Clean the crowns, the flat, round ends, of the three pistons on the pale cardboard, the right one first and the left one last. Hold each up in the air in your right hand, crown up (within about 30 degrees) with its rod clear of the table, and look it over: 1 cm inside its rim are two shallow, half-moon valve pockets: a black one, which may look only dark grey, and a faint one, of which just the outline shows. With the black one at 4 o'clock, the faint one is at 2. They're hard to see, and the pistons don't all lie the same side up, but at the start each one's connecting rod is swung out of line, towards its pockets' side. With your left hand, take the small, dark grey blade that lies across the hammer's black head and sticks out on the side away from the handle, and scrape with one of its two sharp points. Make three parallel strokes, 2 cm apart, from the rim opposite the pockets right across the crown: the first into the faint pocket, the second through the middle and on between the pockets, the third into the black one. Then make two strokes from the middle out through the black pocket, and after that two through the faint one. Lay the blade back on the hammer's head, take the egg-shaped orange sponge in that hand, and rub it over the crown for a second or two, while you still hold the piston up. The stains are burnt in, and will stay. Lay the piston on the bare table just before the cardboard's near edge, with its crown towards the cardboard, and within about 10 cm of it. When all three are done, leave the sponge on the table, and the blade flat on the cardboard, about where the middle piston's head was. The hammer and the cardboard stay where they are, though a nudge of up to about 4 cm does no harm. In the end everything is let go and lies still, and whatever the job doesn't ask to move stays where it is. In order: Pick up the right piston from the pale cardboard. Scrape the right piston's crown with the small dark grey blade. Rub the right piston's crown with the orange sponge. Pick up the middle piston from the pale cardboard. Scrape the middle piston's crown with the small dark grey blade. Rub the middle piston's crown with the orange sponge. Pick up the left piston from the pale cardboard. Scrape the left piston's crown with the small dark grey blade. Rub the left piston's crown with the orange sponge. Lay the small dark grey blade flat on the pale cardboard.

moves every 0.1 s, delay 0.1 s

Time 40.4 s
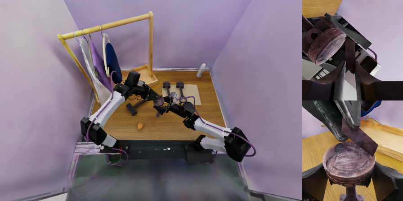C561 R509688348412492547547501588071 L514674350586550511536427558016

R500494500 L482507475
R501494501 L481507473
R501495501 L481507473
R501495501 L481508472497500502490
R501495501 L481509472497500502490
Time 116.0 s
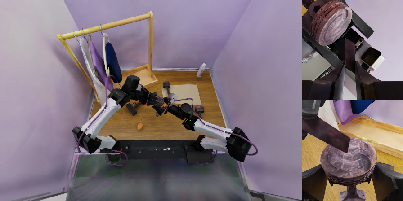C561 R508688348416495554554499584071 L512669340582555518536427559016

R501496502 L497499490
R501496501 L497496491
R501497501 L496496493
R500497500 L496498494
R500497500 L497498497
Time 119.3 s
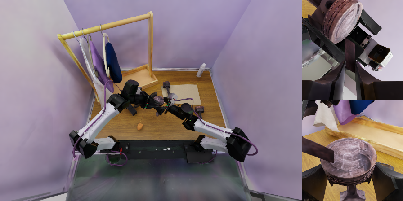C561 R509688348417495555555499583071 L512672337583552521534424556016

R500495500 L512508519497501500490
R499493500 L511506519
R499493500 L510506520
R498493499 L507501515
R498493499 L503496511
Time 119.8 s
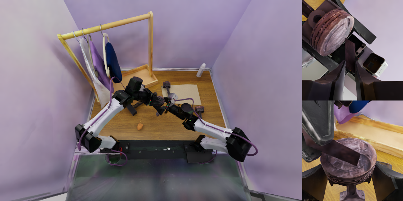C561 R509689349417496556556499583071 L516673343583553519535425556016

R499493500 L499490505
R499493500 L497487501497500501490
R498493500 L492496501496504502490
R499493500 L489505501494508503490
R499493500 L484515502494514504490
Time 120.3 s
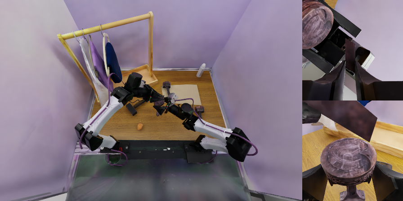C561 R509689349417496556556499583071 L517665344584549521533421552016

R499493500 L483519500493518504490
R499493500 L483517496494519503490
R499493500 L485514491494518502490
R499493500 L487512488494516501490
R499493500 L488511487494514500490
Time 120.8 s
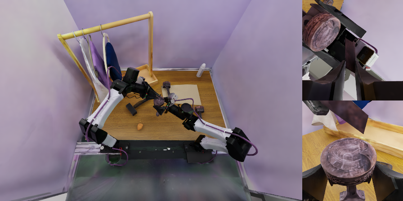C561 R509689349417496556556499583071 L511667347585552508544423546016

R499493500 L489511490493511500490
R499494500 L491513490493508500490
R499494500 L493513491493505500490
R499494500 L495511492493503500490
R499494500 L495511494492502500490
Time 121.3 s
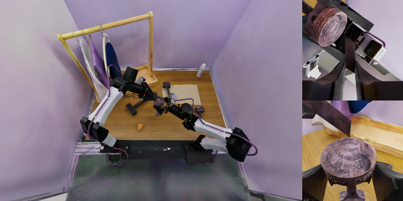C561 R509689349417496556556499583071 L509668344585552500548422540016

R499494500 L495511494491502500490
R499494500 L496511494491501501490
R499494500 L496511495491501501490
R499494500 L496511495491501501490
R499494500 L496510496492501501490
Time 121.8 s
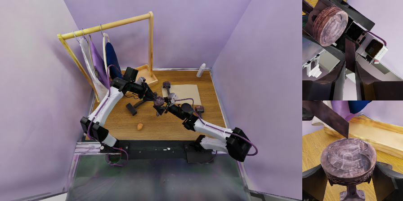C561 R509689349417495556556499583071 L509669344585552499548422541016

R500495500 L497507497494500501490
R500496500 L499504499497500500490
R500497501 L501503500
R500497501
R500497501
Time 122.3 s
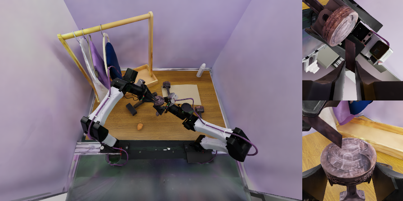C561 R509688349417495556556499583071 L508671342585553495549425545016

R500497501 L501499502
R500497501 L501499502
R500497501 L501499502
R500497501 L501499502
R500497501
R500497501
R500497500
R500497500
R500497500
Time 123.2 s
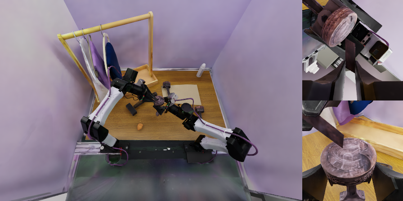C561 R509688349417495556556499583071 L508671343585552495548425545016

R500497501
R500497500 L501509502499501501490
R500497500 L502518504
R500497500 L507518505
R500497500 L511514507
R500495500 L516508508
R499495500 L518507510
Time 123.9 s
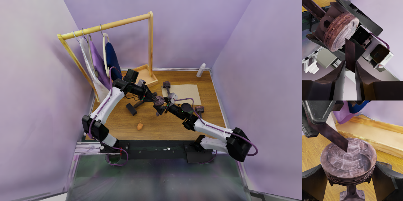C561 R509689349418496557557499582071 L509673344586551495548425546016

R499494499 L521506510501500503490
R499492499502499502490 L523504509501500504490
R498491499503499503490 L517499507502500504490
R498491499503499503490 L510494505502499504490
R499491499503499503490 L503487503502499503490
